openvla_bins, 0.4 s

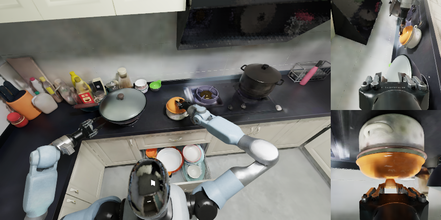R 92 -75 1111, -44 -40 80, -88 38 -30, 29. L -362 60 832, 55 -49 68, 22 87 45, 43. Camera 933, -3 -66 -75

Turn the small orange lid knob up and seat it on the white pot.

128 130 130 128 128 128 147 128 128 128 128 128 128 108
